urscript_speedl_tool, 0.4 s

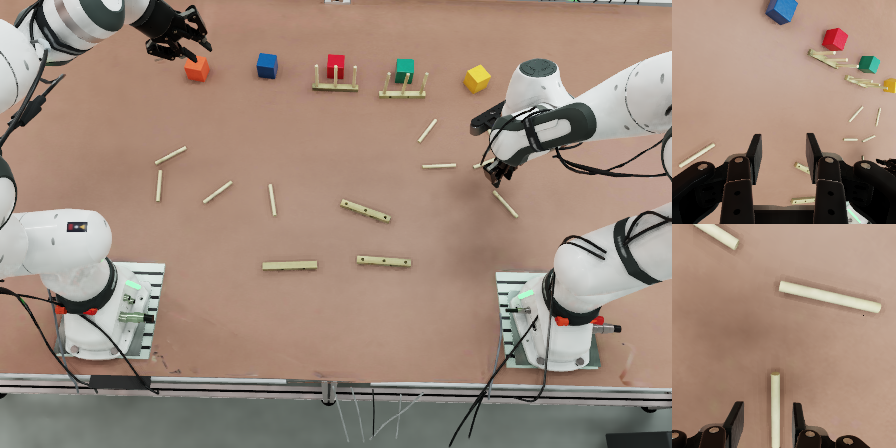R 435 1094 610, 10 98 -15, 84 0 55, 38. L -281 839 777, 47 87 16, 82 -50 27, 40. Camera 1169, 1 91 40, 100 -2 0

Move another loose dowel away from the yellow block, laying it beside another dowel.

speedl(in_tool([0.001, -0.001, 0.001, 0.00, 0.00, 0.00]), a=5) # right
rq_move(144) # right
speedl(in_tool([0.000, 0.000, 0.000, 0.00, 0.00, 0.00]), a=5) # left
rq_move(137) # left
